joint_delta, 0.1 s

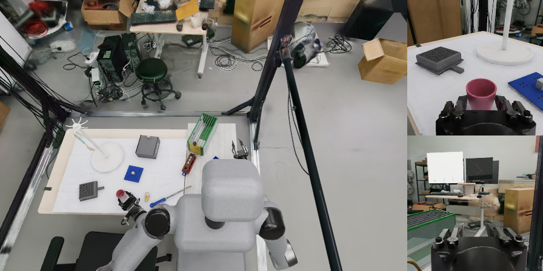R joints -84 71 21 118 13 -7 4, 496 -148 166, 97 24 -9, 24 -97 0, 40. L joints 127 -51 -36 -120 -53 -25 -53, 193 547 29, 59 69 -42, 76 -64 1, 47. Camera -105 30 1365, 47 1 -88, 1 -100 -1

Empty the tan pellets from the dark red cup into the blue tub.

R500500500500500500500501 L511501490490496502500489
